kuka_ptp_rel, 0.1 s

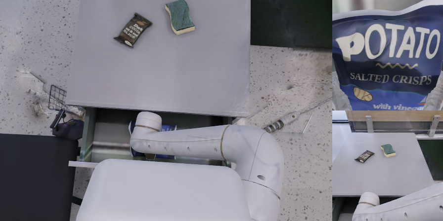R joints -7 12 78 125 -16 54 -9, 275 56 -217, 1 0 -100, 100 -2 1, 131. Camera 154 -5 917, 21 1 -98, 5 -100 0

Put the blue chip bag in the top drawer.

GRIP(106.1)
